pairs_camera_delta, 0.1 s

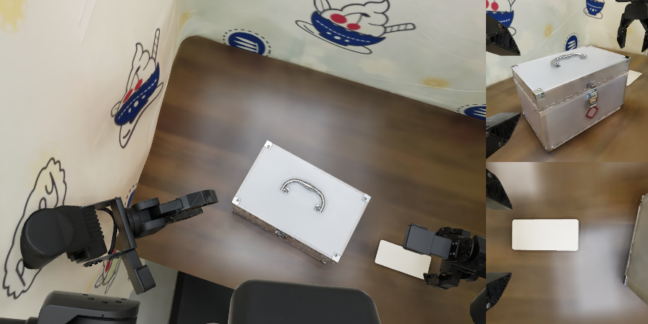R 414 203 971, 1 22 98, 33 -92 20, 76. L -72 81 901, 81 -19 55, -46 36 81, 73. Camera 1103, 0 -22 -98

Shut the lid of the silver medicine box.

R: position x=+0 y=+0 z=+0 rotation rx=+0.0 ry=+0.0 rz=-0.1 grip=+1 | L: position x=-4 y=+0 z=-2 rotation rx=+0.0 ry=-0.3 rz=+0.0 grip=+1
